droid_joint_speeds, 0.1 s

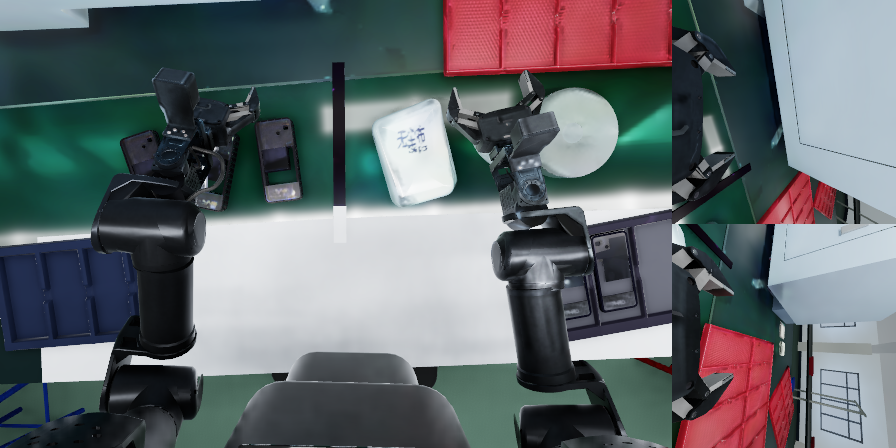R joints 21 -13 3 -109 -9 11 6, 456 -217 143, 94 22 -27, 22 -97 0, 107. L joints 13 11 -1 -123 7 55 -7, 454 218 133, 78 -16 -60, -20 -98 0, 106. Camera 276 -8 861, -9 5 -99, 0 -100 -5

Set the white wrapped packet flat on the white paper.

[-0.01, -0.44, 0.04, -0.01, -0.02, 0.05, 0.46, 0.08, -0.10, 0.46, -0.38, -0.10, 0.28, 0.31, 0.14, 0.08]
